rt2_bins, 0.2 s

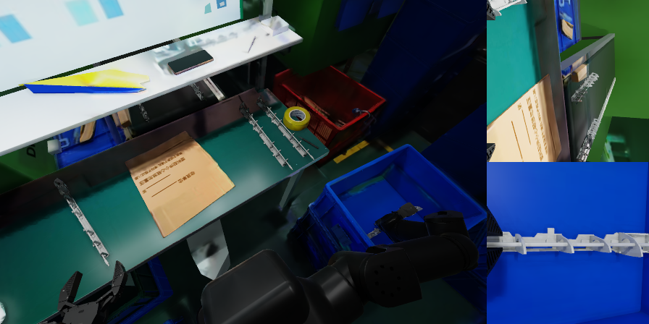R -19 -773 -229, -8 -47 -88, -100 5 6, 11. L 371 342 161, 93 -25 -27, -26 -97 1, 108. Camera 96 -1 864, 46 -26 -85, -49 -87 0

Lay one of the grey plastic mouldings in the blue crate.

0 127 128 128 128 128 129 179 128 128 128 128 128 128 0
